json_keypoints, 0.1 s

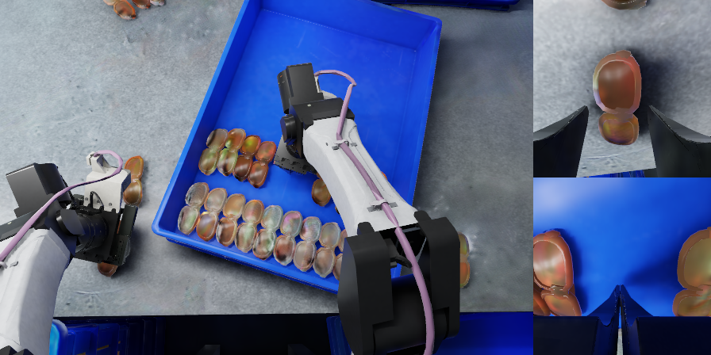R 420 -64 33, 26 -4 -97, -32 -95 -5, 0. L 267 276 20, 27 -6 -96, -22 -98 1, 57. Camera 163 17 706, 33 -4 -94, -1 -100 4
{"right": {"points": [389.1, -58.8, 148.4, 423.2, -54.1, 33.0, 416.8, -73.0, 32.0]}, "left": {"points": [234.9, 283.3, 135.9, 258.6, 238.2, 20.7, 275.1, 313.0, 20.2]}}

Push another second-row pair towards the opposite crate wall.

{"right": {"points": [371.0, -103.3, 147.3, 402.8, -103.9, 31.2, 396.8, -123.0, 31.4]}, "left": {"points": [234.2, 282.4, 132.9, 257.7, 237.6, 17.7, 273.9, 311.6, 17.1]}}
